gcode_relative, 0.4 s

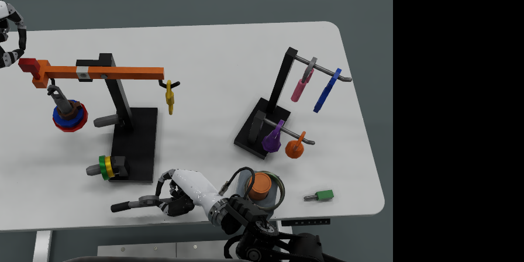R 308 25 102, -3 97 -23, 100 2 -3, 8, tips -67 119 184, -75 155 202, -73 119 151, -92 124 140, -112 128 130. L 499 217 386, -6 -60 -80, 98 -17 5, 0, tips 50 124 183, 52 161 192, 53 127 144, 74 131 135, 95 135 126. Camera 82 -48 894, 44 -3 -90, -7 -100 0

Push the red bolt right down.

T1 G91 G1 X0.2 Y-0.5 Z0.5 A0.0 B0.0 C0.0 S0.0
T2 G91 G1 X-0.3 Y0.7 Z-0.7 A0.1 B0.2 C0.0 S0.0
